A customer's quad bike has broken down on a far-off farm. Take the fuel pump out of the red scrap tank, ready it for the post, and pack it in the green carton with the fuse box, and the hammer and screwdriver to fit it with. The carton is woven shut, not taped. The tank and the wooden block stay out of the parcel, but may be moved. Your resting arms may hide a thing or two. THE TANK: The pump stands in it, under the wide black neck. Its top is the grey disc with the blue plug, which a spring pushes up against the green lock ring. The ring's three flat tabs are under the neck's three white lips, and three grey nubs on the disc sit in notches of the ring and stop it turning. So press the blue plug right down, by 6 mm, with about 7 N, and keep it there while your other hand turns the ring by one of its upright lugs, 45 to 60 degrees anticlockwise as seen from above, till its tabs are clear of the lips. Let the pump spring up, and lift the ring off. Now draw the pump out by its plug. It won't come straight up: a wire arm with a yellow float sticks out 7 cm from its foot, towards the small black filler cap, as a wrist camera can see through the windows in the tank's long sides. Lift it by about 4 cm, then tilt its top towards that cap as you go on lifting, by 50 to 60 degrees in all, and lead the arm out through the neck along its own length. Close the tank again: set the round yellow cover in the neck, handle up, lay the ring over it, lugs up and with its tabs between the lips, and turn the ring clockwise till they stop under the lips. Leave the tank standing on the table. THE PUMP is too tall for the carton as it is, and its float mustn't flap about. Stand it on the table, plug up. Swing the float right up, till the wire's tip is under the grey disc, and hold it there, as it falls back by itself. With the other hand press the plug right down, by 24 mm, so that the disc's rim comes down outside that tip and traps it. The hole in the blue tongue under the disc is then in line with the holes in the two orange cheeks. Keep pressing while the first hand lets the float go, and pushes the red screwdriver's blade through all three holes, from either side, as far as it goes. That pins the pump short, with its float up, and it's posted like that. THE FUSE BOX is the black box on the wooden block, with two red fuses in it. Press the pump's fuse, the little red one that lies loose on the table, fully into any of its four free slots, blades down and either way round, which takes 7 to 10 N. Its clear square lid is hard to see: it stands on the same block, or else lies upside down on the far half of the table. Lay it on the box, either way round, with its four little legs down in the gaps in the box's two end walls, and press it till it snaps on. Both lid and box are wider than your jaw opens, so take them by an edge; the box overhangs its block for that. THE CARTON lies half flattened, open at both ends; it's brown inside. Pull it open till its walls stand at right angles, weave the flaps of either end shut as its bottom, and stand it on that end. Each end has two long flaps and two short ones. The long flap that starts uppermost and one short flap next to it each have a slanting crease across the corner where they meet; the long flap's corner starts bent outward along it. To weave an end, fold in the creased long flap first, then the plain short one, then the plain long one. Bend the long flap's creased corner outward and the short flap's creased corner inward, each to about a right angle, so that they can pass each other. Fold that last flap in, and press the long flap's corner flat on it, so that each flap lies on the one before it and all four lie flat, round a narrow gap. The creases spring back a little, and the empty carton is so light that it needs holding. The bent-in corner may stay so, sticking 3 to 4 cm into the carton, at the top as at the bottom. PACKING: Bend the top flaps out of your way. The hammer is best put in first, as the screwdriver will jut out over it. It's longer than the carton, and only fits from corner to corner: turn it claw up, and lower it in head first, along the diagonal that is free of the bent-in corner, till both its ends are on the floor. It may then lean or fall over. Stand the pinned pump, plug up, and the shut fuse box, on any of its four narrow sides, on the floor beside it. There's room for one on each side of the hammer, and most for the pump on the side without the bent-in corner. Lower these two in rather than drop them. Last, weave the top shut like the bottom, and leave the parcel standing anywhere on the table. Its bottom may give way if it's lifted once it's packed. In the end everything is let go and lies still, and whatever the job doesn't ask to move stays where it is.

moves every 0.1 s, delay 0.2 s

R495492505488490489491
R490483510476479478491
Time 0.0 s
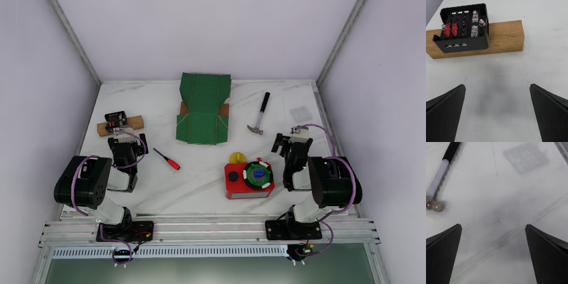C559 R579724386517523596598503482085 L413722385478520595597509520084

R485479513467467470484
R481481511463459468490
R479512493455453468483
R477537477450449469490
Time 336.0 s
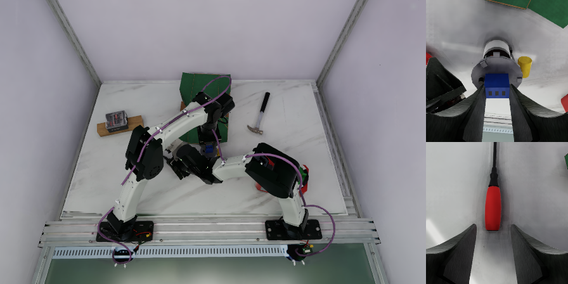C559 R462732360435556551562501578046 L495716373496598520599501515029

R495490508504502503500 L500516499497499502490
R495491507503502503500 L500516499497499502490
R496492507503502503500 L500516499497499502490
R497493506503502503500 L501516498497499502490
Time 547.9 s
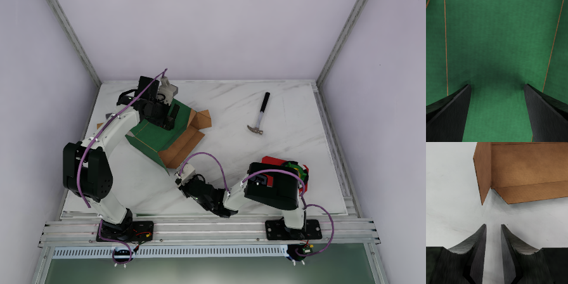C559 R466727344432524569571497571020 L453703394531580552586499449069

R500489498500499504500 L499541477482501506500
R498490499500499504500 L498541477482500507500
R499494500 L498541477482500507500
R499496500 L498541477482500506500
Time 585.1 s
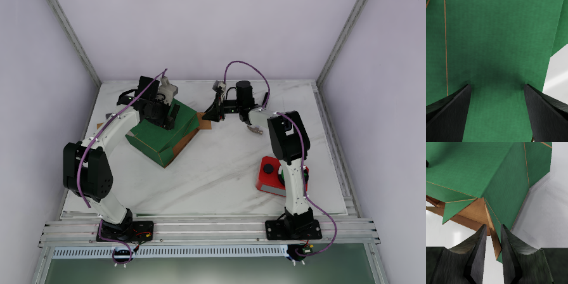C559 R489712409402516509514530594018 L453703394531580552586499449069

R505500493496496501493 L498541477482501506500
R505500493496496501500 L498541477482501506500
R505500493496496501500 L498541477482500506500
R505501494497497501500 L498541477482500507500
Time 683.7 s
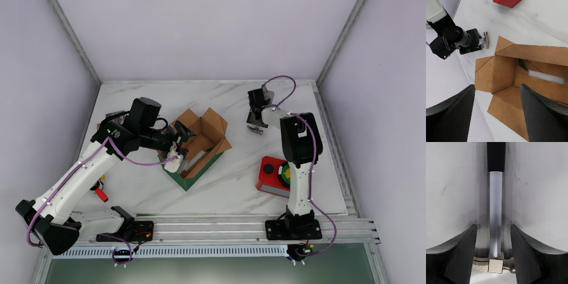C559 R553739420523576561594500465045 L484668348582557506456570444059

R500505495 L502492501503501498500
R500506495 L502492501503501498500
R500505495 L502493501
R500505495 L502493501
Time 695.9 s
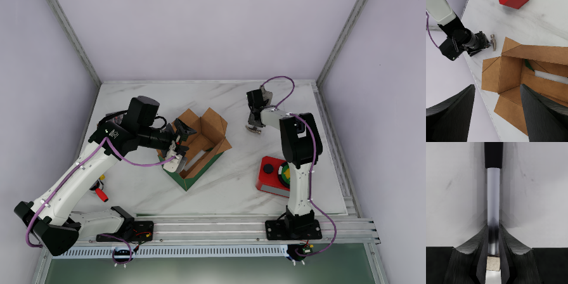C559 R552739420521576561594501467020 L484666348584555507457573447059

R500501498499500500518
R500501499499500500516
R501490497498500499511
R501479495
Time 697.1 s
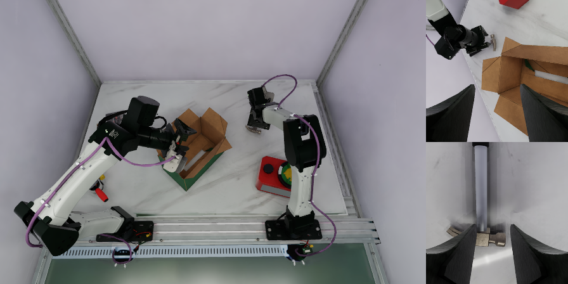C559 R553735413523581554594495468045 L484666348584555507457573447059

R493465508508501501500
R493465508508501501500
R493465508508501501500
R494467509508502501500
R497471510507502502500
R500482508505502501500
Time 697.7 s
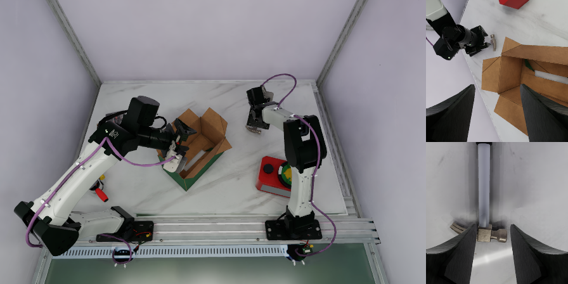C559 R552732412522580555595495468045 L484666348584555507457573447059

R503494504
R503500502
R503500502
R503499503
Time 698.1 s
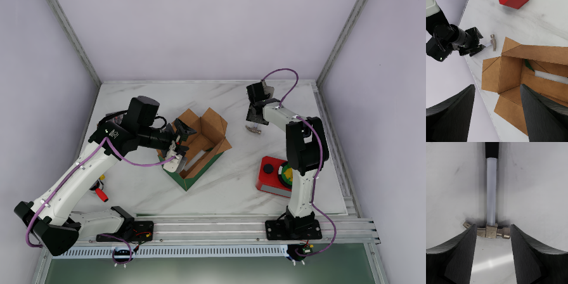C559 R551727414521578559595498468045 L484666348584555507457573447059

R503499503
R503499503
R503499503
R503499503
R503499503
R503499503
R502499503
R501500503
R500500503
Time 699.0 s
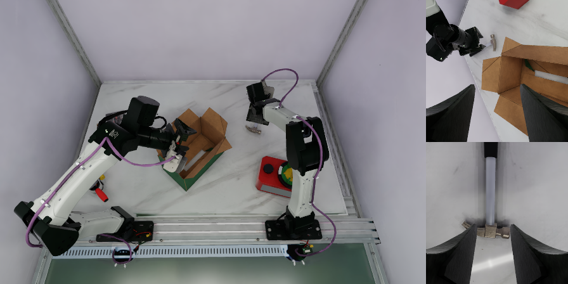C559 R551727414522578559595498468045 L484666348584555507457573447059

R500508506
R500516511
R500523514
R500529515
R501531512
R502529509
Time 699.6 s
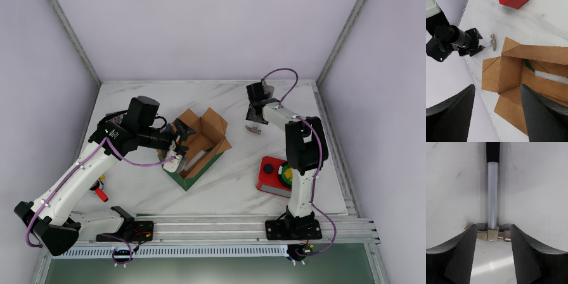C559 R551727416522577560594499467045 L484666348584555507457573447059

R501524508
R501522507
R501522506
R502523504
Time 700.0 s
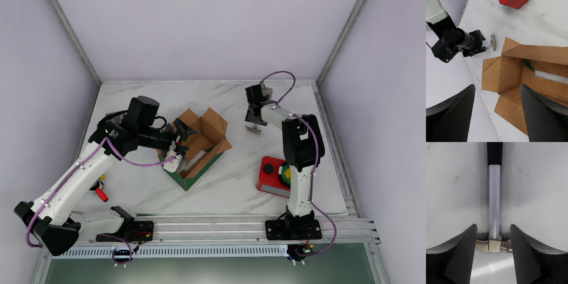C559 R551732418522577560594499467045 L484666348584555507457573447059

R502525502
R503526501
R503525500
R503525498497499499500
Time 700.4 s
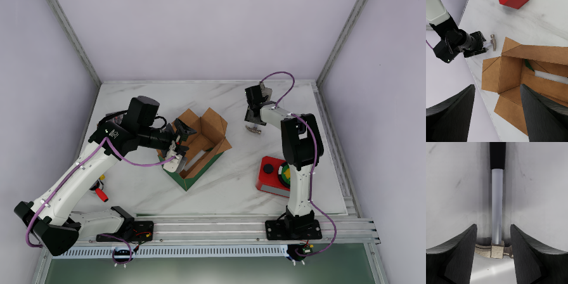C559 R550733419522576561594500467045 L484666348584555507457573447059

R503523497496499499500
R503523496496499499500
R504523495496499499500
R504523495496499499500
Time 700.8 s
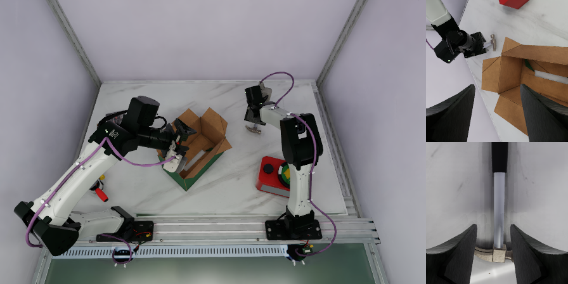C559 R550734420521575562594501467045 L484666348584555507457573447059

R504523495496499499500
R504524494495499499500
R504524494495499499500
R503523493495499499500
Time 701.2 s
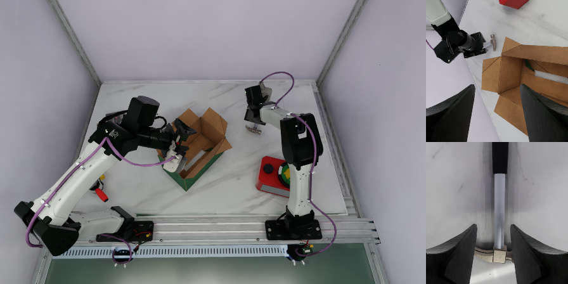C559 R550734421521575563594501467045 L484666348584555507457573447059

R502519493496499499500
R502517494496499499500
R502517493496498499500
R502517493496498499500
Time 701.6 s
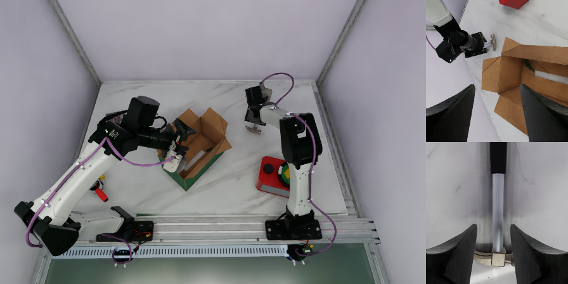C559 R551735421522575562594500466045 L484666348584554507457573447059

R502517493496498499500
R502518493496499499500
R502518493496499499500
R502517493496499499500
R501515494496499499500
R501513494496499499500
R501513494497499499500
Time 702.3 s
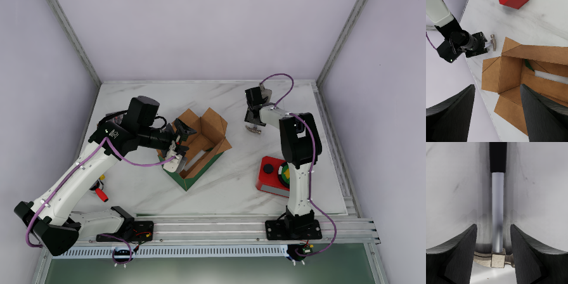C559 R551736421522576562594500466045 L484666348584554507457573447059

R501513494497499499500
R501513494497499499500
R501512494497499499500
R501512494497499499500
R501511495497499499500
R501509496497499500500
R501509496497499500500
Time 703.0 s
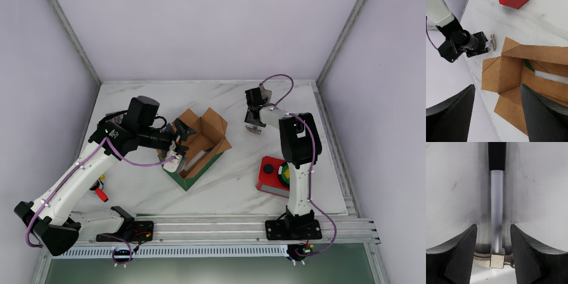C559 R551737420522576561594500466045 L484666348584554507457573447059

R501509496
R500509496
R500509496
R500509496
R500508496
R500508496
R500507497
R500506497
R500506497
R500506497
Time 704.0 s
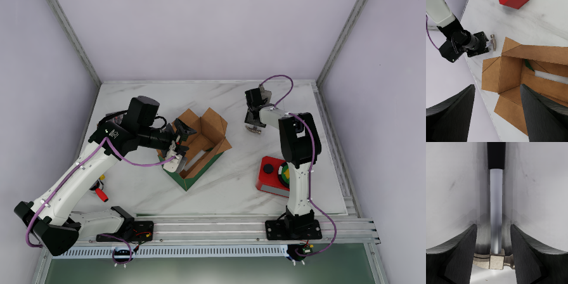C559 R551738420522576561594499466045 L484666348584554507457573447059

R500506497
R500505497
R500505497
R500505497
R500504497
R499504497
R499504497
R499504497
R499504497
R499504497
R499504497
R500504497
R500503498
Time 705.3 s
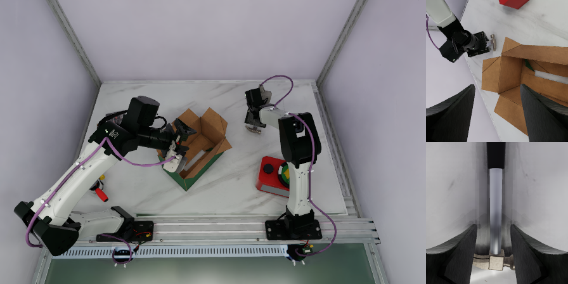C559 R551739420522577560594499466045 L484666348584554507457573447059

R500503498
R500503498499499500460
R500503498499499500460
R501503497499500499468
R500503497499500500487
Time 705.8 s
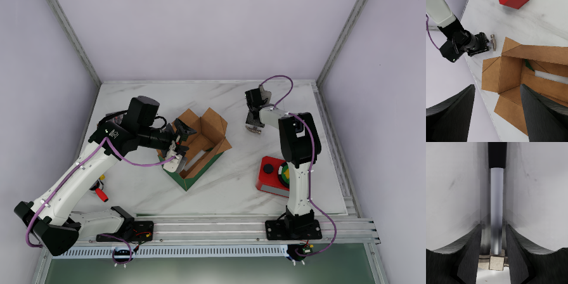C559 R551739420522577560594499467023 L484666348584554507457573447059

R500503497499500500487
R500503497499500500487
R500503497
R500503497
R500503497
R500503497
R500503497
R500503497
R500503497
R500503497
R500502498499500500514
R500502498
R500502499499500500516
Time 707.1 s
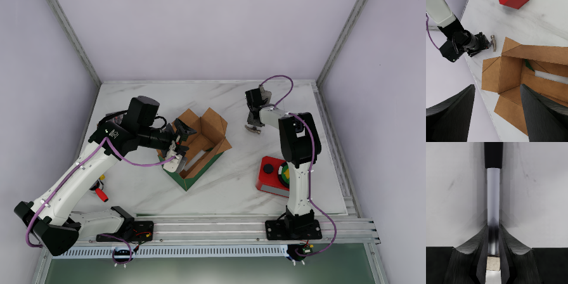C559 R551739420522577560594499467014 L484666348584554507457573447059

R499501499499500500505
R499501500500500500518
R499501500500500500516
R499489499499500500511
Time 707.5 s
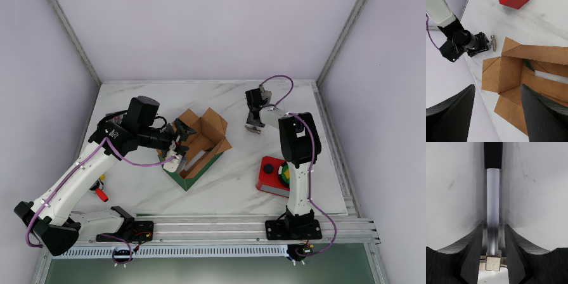C559 R551739420522577560594499467032 L484666348584554507457573447059

R499478498
R497464490
R494449482
R494450485
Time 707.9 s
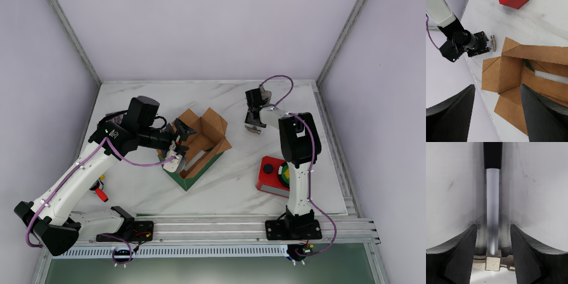C559 R551739420522577560594499467045 L484666348584554507457573447059

R494452495504500501500
R493462502506500502500
R494472505505501502500
R494474506505501502500
